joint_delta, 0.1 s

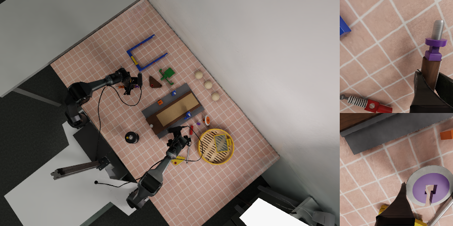R joints 14 119 -87 0 63 -51, 394 -198 45, 0 0 -100, 91 -42 0, 67. L joints -4 114 -79 -1 59 33, 378 270 36, 0 0 -100, -59 -81 0, 20. Camera 341 -178 1400, 9 11 -99, 78 -63 0

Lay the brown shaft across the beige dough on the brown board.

R500500500500500500459 L500492488500515500480
